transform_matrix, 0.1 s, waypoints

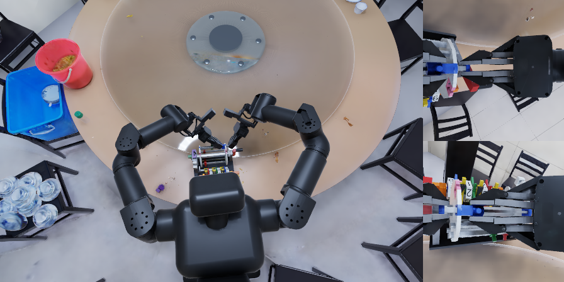R 358 -113 174, -60 54 -59, 72 3 -70, 12. L 362 -49 178, -50 -71 -49, -71 1 71, 18. Camera 10 4 1258, 33 -1 -94, -9 -100 -2
right matrix: 0.358 0.718 -0.597 0.358 0.842 0.028 0.538 -0.113 0.403 -0.695 -0.595 0.174; gripper: 0.012
left matrix: 0.499 -0.708 -0.500 0.362 -0.703 0.007 -0.711 -0.049 0.507 0.707 -0.494 0.178; gripper: 0.018

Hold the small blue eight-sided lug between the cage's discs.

right matrix: 0.358 0.718 -0.597 0.358 0.842 0.028 0.539 -0.110 0.404 -0.695 -0.595 0.174; gripper: 0.000
left matrix: 0.505 -0.710 -0.491 0.361 -0.698 0.000 -0.717 -0.049 0.509 0.704 -0.495 0.178; gripper: 0.000
